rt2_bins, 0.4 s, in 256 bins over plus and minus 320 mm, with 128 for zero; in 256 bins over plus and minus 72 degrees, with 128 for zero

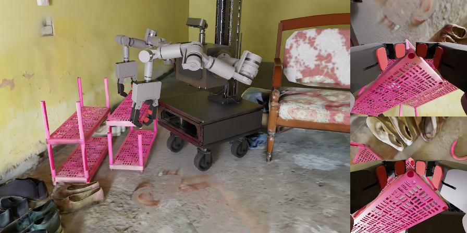R 231 -640 339, -1 -3 -100, -99 -12 1, 3. L 425 -20 338, 9 -11 -99, 99 9 8, 3. Camera 1239 1547 1042, -52 -78 -34, -83 56 0

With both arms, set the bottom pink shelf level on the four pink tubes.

0 126 126 127 128 128 128 255 128 125 127 126 127 127 255
